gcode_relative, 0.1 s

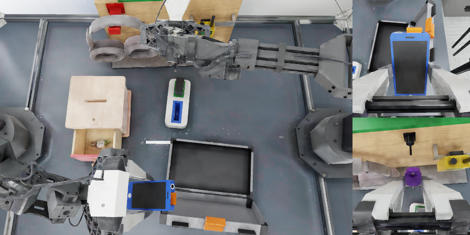R 245 -11 214, 68 0 -73, -1 -100 -1, 22. L -153 44 274, -1 -75 -66, -100 1 0, 52. Camera -163 -9 792, 30 -1 -96, 0 -100 1

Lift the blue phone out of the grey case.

T1 G91 G1 X2.8 Y0.2 Z-2.7 A-0.5 B0.2 C0.2 S6.5
T2 G91 G1 X-2.6 Y0.1 Z-0.3 A0.0 B-0.2 C-0.4 S36.3
